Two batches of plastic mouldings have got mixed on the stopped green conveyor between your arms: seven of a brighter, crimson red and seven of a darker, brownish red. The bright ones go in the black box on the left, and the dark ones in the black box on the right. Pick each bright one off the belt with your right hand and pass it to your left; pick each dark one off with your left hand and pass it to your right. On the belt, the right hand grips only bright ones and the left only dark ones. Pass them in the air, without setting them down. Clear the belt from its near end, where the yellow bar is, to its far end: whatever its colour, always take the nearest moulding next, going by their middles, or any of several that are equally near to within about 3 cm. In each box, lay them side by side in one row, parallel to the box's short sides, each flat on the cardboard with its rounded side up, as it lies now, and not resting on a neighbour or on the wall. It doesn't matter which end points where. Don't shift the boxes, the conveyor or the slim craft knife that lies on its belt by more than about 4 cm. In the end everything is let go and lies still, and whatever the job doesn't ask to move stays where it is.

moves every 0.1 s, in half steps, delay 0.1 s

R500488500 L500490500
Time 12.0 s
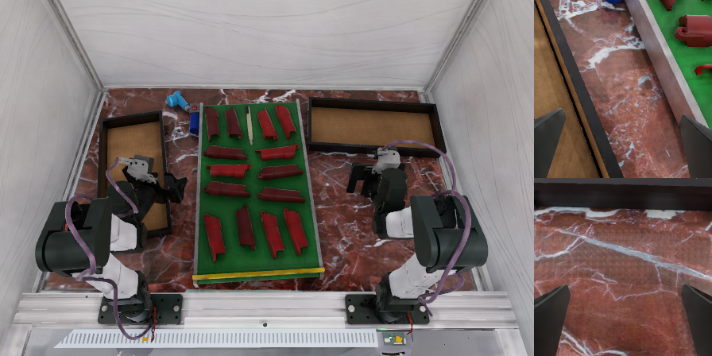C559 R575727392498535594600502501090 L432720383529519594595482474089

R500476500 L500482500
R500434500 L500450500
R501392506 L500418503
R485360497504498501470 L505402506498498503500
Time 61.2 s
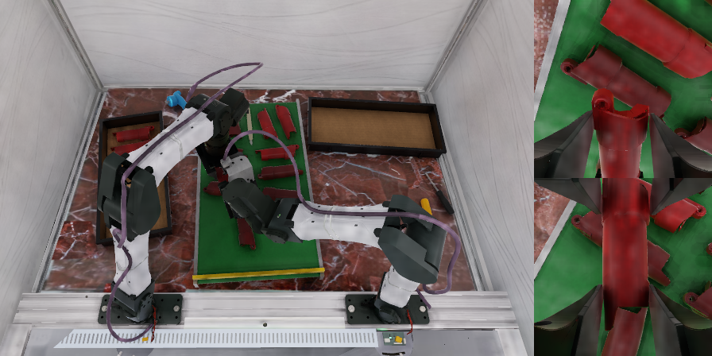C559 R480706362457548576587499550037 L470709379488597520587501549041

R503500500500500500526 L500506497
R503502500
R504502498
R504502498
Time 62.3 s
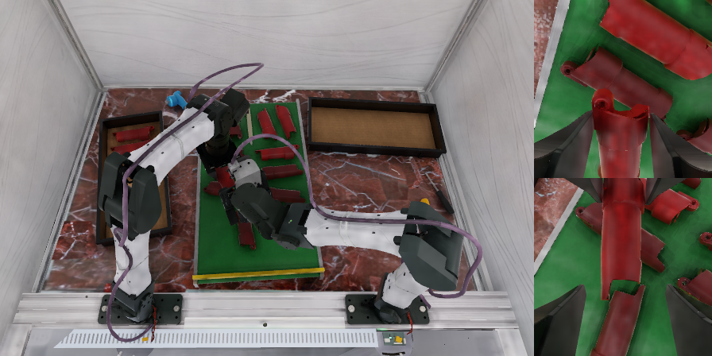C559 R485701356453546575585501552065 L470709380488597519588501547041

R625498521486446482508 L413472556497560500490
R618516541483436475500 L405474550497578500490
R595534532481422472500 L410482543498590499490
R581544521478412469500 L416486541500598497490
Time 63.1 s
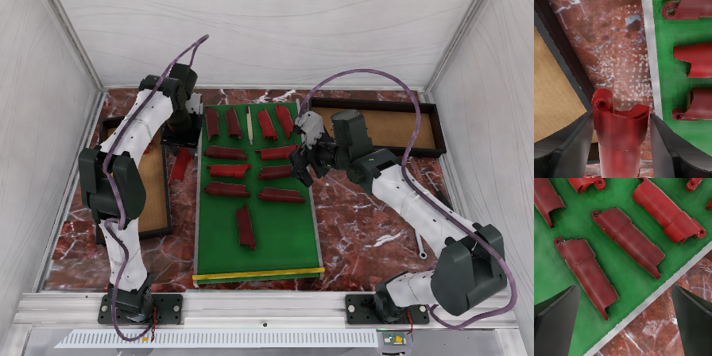C559 R523692380434558547555495583073 L443705393501598520598503482041

R520528475480430493500 L422496540502604494490
R510524463481446496500 L420502529499604494490
R497522453482462502500 L419506520497604493490
R493518455483476503500 L418508517496604492490
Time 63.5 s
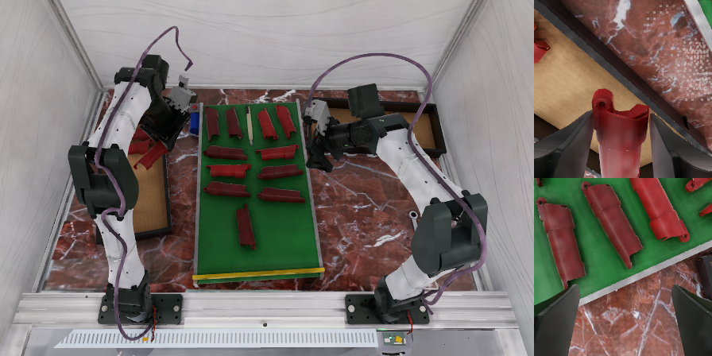C559 R529693385428564527531494595073 L429705400510598519581503441041

R491518461484484505500 L421516514496604492490
R490516466484488505500 L423524511496604492490
R489516470484490505500 L439544503494590491490
R491516471484492505500 L454558499495576489490
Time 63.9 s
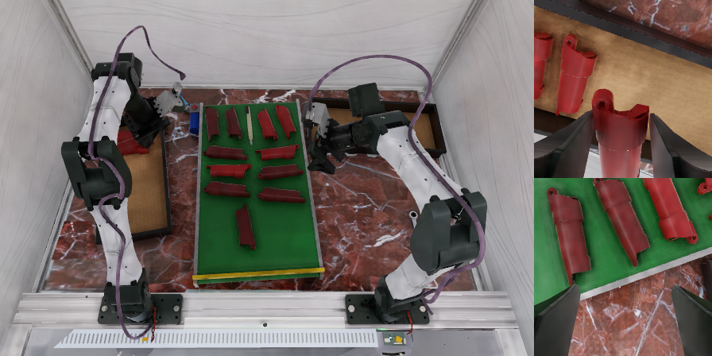C559 R529693383427565523525494597073 L414708405516598512546503411041

R492514474484494505500 L478556496497552488490
R492514474484494505500 L496550495498532489490
R492514474484494505500 L507534497498516489490
R492514474484494505500 L509520501500508490490
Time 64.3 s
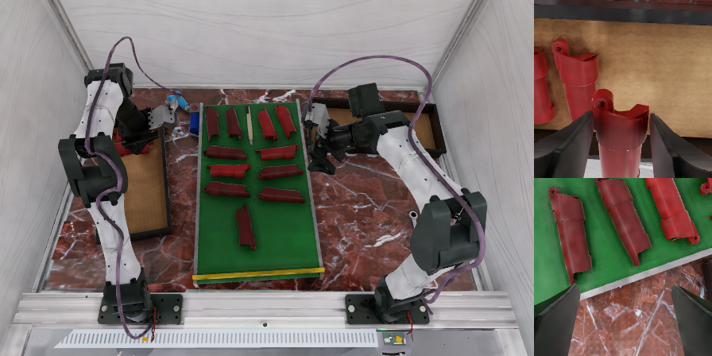C559 R529693383427565522524494597073 L409716404519598504522499403041

R490514476484494505500 L509508504503502490490
R490514476484494505500 L509506501501500488490
R491512479486496505500 L508506499498500489490
R494510481488496503500 L508504496498500489490
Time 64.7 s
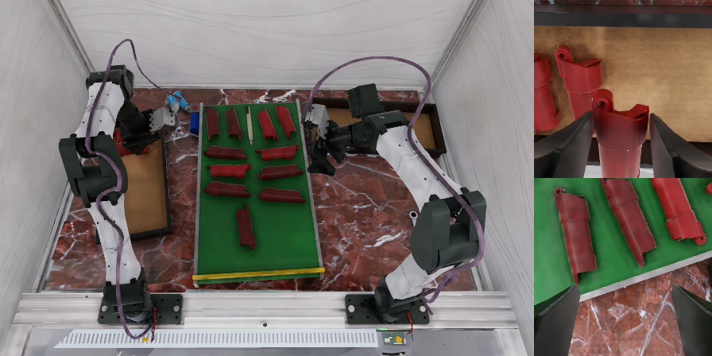C559 R529694382427565520524496597073 L409717405519598505520501402041

R493508483489496505500 L508504496498498489490
R493508483489496505500 L508506496497498490490
R495508484490496503500 L508506496497498490490
R495508484490496503500 L508504496497498490490
R495508484490496503500 L508504496497498490490
R493508485490498503500 L508506496497498490490
R493508485490498503500 L508504496497498490490
R493508485490498503500 L508504496497498490490
R493508485490498503500 L508504496497498490490
R493508485490498503500 L508504496497498490490
R493508485490498503500 L508506496497498490490
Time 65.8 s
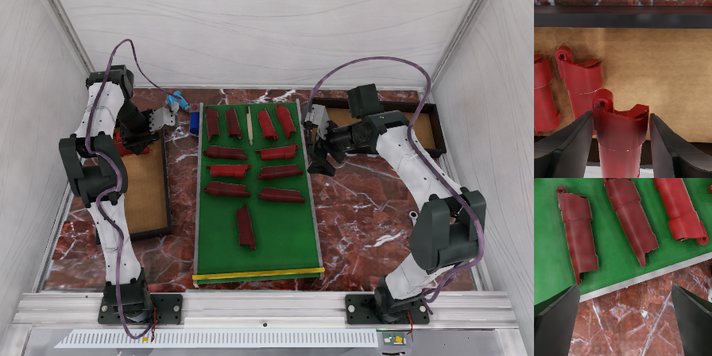C559 R529694382426565519523497597073 L409717405519598505519501402041

R495508486490498503500 L506504495497498490490
R497508490493498503500 L504502495497498493490
R497506493 L501500496499498494490
R499504494 L499500494
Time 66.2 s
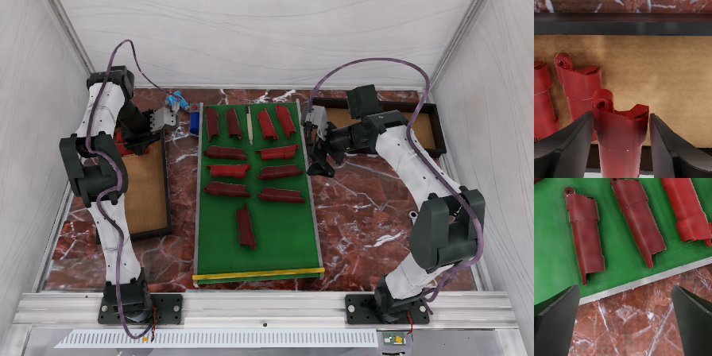C559 R528694381425565517522500598073 L410718405521598505519500402041

R501504496 L499500494
R501504496 L499500494
R501504496 L499500494
R501504496 L499500494
R500504497 L499500494
R500504497 L499500494
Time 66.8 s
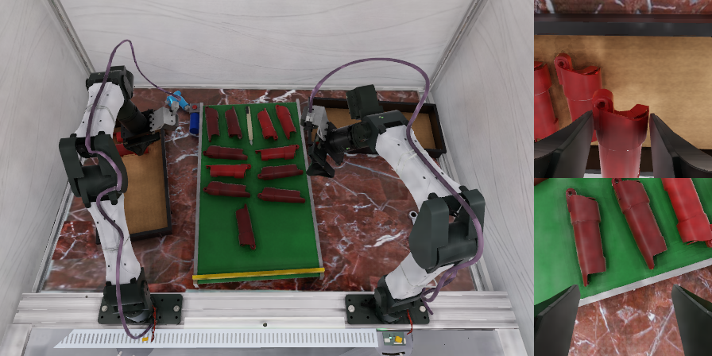C559 R528694380425564517522500598073 L410718405522597505520500402041

R500504497 L501500496
R500504497 L502500494
R501504498 L501500496
R501504498 L503504490497500498490
R501504498 L502508484494500498490
R500504497 L502512484
R500504497 L501512488
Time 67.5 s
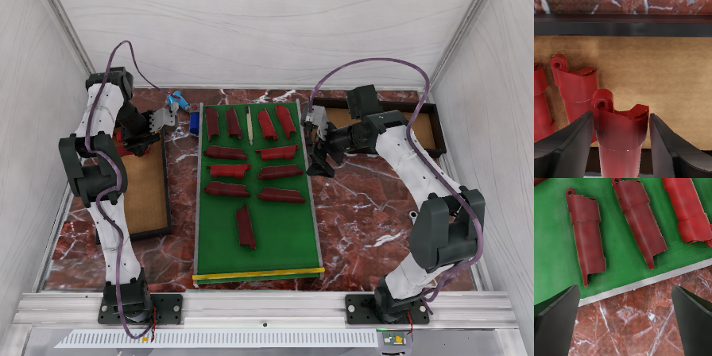C559 R528694380425564516522500598073 L410719404523597504520499402041

R500504497 L499524492
R500504497 L499538494
R501504498 L498550499
R501504498 L498550506
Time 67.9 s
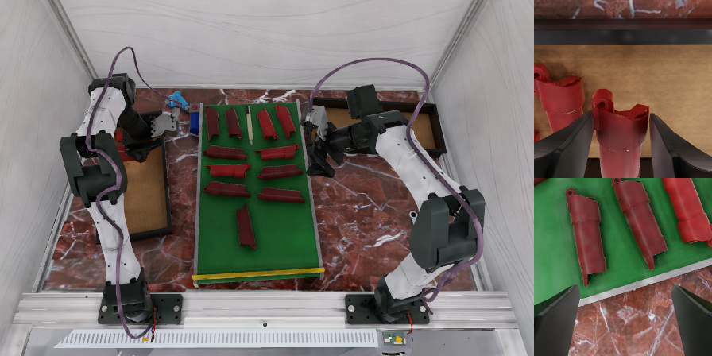C559 R528694380425564516522501598073 L411724402524597500520495402041

R501504498 L498540513509500501490
R501504498 L497534515509500501490
R501504498 L498524513507500500490
R501504498 L497516510507500500490
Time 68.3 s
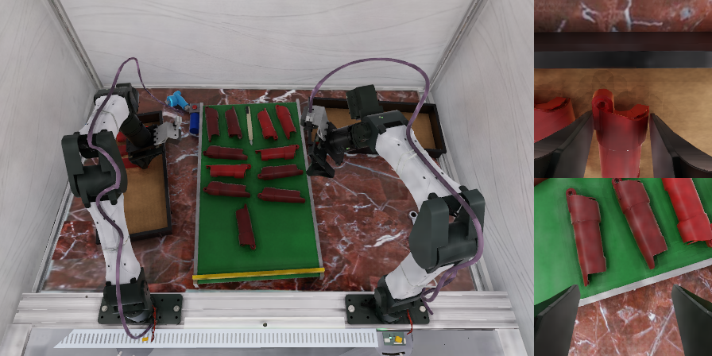C559 R528694380425564516522501598073 L411731401524597500520495402041

L499510509
L499508504
L499502504
L499500504
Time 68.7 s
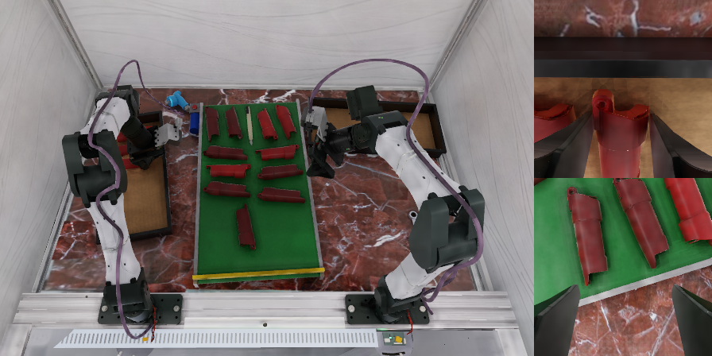C559 R528695380425564516522501598073 L411732402523597502520497402041

hold
hold
hold
L500500500500500500514
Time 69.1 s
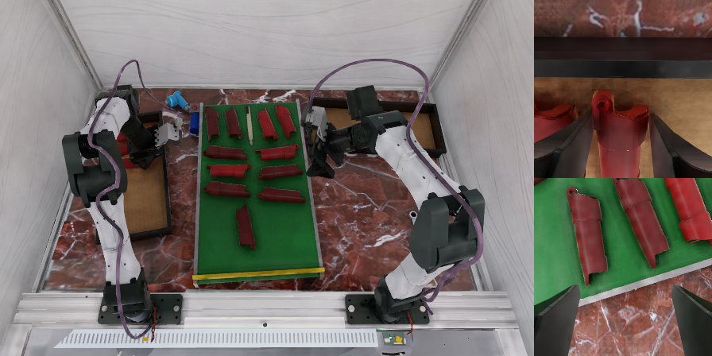C559 R528695380425564516522501598073 L410732403523597502520498402041

L500500500500500500509
L500498500500500500508
hold
hold
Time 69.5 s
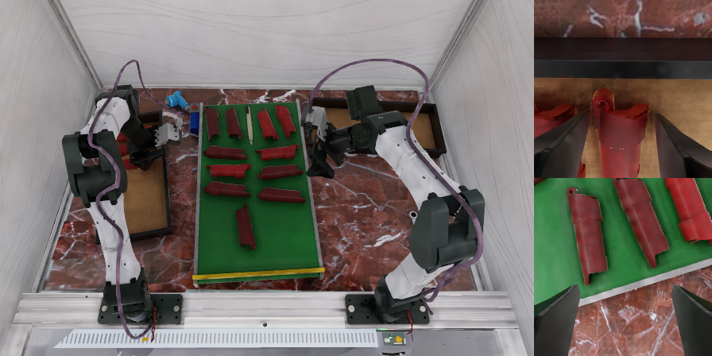C559 R528695380425564516522501598073 L410732403523597502520498402050

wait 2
L500484500
L499468502
L504422498501496498500
L509380494501494496500
L542370466504476488518
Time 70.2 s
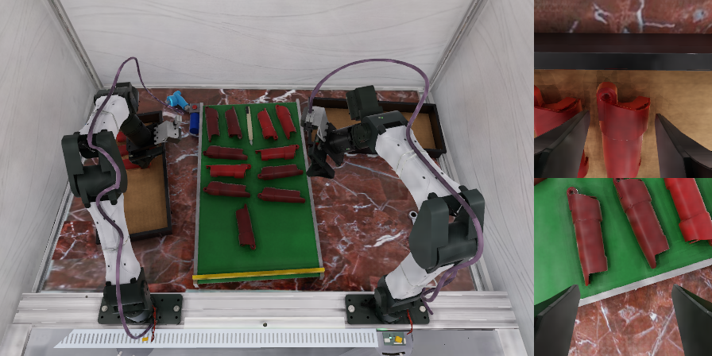C559 R528695380425564516522501598073 L410729404523597503520498402050

L574374435504456478518
L604394405507440470513
L621408405512432467500
L631432417520428465500
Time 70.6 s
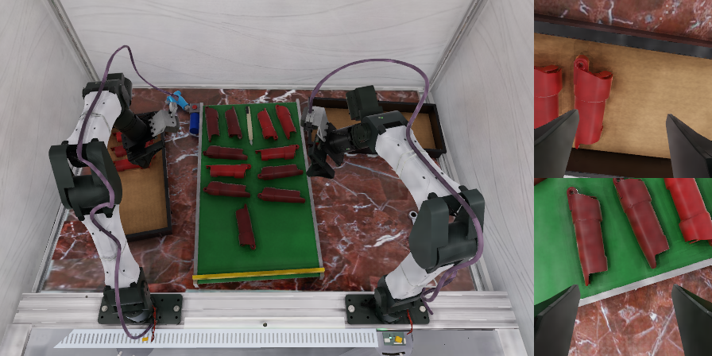C559 R528695380425564516522501598073 L417714393530595509538497407067

L631446434526426467500
L627456444532422466500
L622456450535420469500
L620458453539418469500
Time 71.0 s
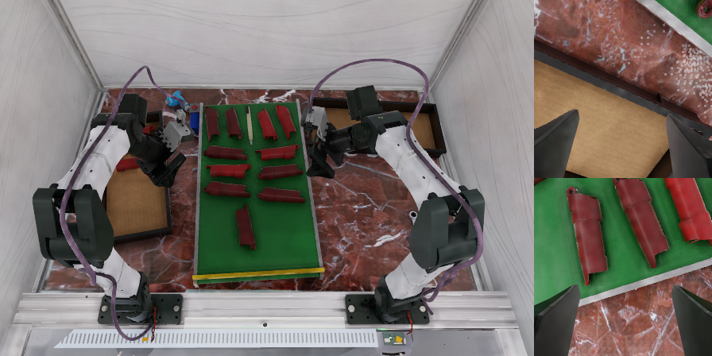C559 R528695380425564516522501598073 L436708375536590526564496423067

L615458457542414473500
L608464460545410476500
L601466462545406478500
L591470467547406480500
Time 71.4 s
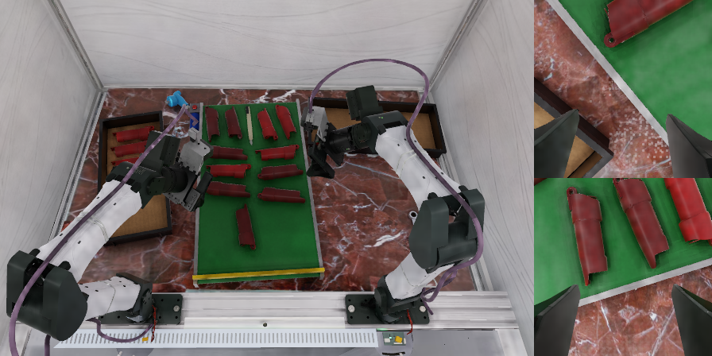C559 R528695380425564516522501598073 L456706359534581548582499443067

L582470473547404482500
L568474478547404482500
L558474481549404484500
L549476484548410485500
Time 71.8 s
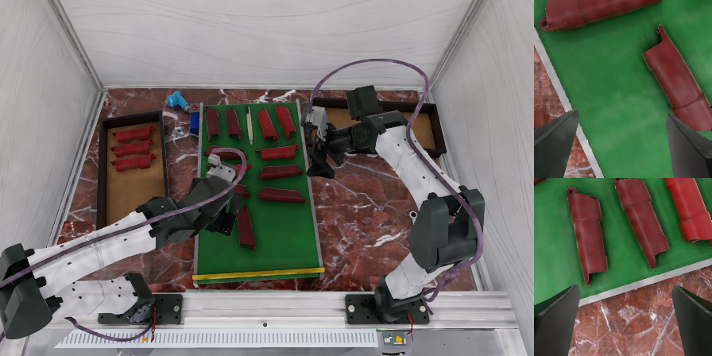C559 R528695380425564516522501598073 L473706346521572566595503468067

L544468487548416488500
L538464488549426486500
L534466487549434491500
L521480488545446493500
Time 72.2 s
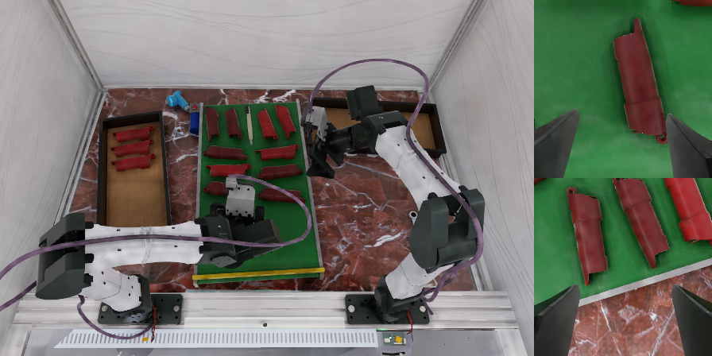C559 R528695380425564516522501598073 L484708339498564577600505499067

L516488492541456495500
L499496502535470496500
L495496511531482495500
L494486518526492494500
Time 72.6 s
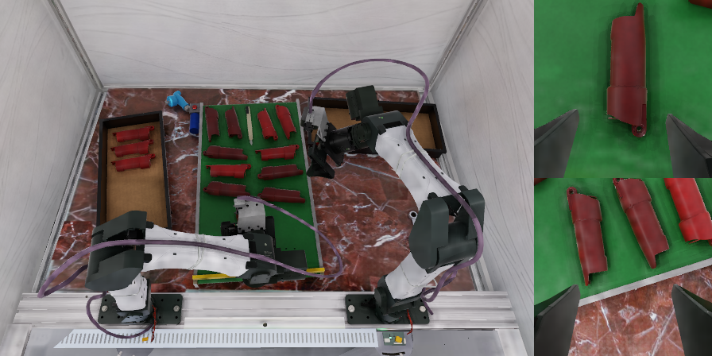C559 R528695380425564516522501598073 L488712335482557580598504519067

L497478518524498498500
L497478515522500501500
L497478515522502504500
L497478515521504505500
